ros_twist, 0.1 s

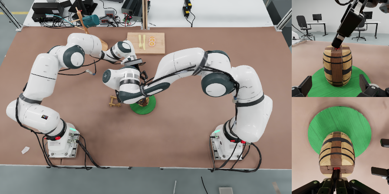R 228 10 132, 16 -48 -86, 95 30 1, 4. L 310 37 87, -92 -30 -24, -31 95 0, 90. Camera -281 -27 1123, 44 2 -90, 2 -100 -1

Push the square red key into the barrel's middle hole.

right_twist: {linear: {x: -0.010, y: 0.031, z: 0.086}, angular: {x: 0.00, y: 0.00, z: 0.00}}
right_gripper: {position: 0.004}
left_twist: {linear: {x: 0.000, y: 0.000, z: 0.000}, angular: {x: 0.00, y: 0.00, z: 0.00}}
left_gripper: {position: 0.090}
